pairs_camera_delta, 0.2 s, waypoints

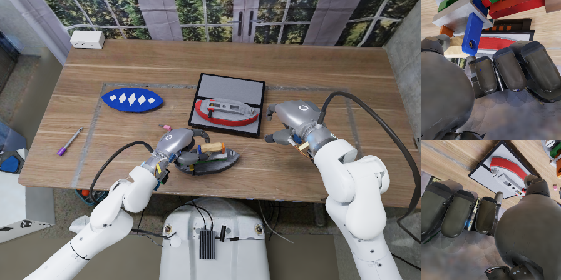R 166 -32 679, -12 27 95, -22 93 -30, 43, tips -71 -138 228, -69 -192 229, -31 -144 132, -12 -150 119, 3 -158 114. L -8 26 776, 63 26 73, -12 -90 42, 26, tips -66 147 221, -66 183 222, -29 146 128, -12 151 120, 5 160 111. Camera 855, -2 -42 -91

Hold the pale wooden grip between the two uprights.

R: position x=+0 y=+0 z=+0 grip=+2 thumb thumb_x=+0 thumb_y=-1 thumb_z=+0 index index_x=+0 index_y=+0 index_z=+0 ring ring_x=+0 ring_y=+0 ring_z=+0 | L: position x=+0 y=+3 z=+7 rotation rx=+0.0 ry=+0.0 rz=+0.1 grip=-26 ring ring_x=+0 ring_y=+0 ring_z=+0
